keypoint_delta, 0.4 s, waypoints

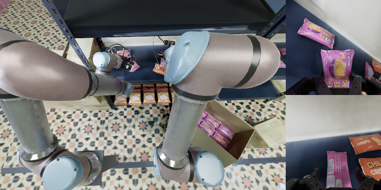R 176 689 643, 2 77 63, 100 4 -8, 87. L -84 679 579, 38 72 57, 78 -58 21, 61. Camera 747, 1 90 43, 100 -1 0

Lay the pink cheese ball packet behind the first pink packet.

R498502503501502501510498500 L473496520391555499499503468
